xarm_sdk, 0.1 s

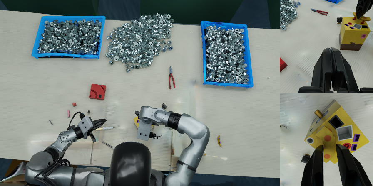R 252 -33 123, 3 -3 -100, 19 98 -2, 16. L 234 151 149, 54 -77 -33, -82 -58 1, 0. Camera 42 -8 1158, 31 1 -95, 7 -100 1
right.set_servo_cartesian([251.9, -33.0, 123.0, -178.9, 1.9, 169.2])
right.set_gripper_position(163)
left.set_servo_cartesian([234.0, 151.3, 149.0, 179.1, -70.6, -53.7])
left.set_gripper_position(0)

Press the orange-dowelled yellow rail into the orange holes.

right.set_servo_cartesian([251.9, -32.9, 120.4, -178.8, 2.3, 169.1])
right.set_gripper_position(0)
left.set_servo_cartesian([234.0, 151.2, 149.1, 179.1, -70.6, -53.8])
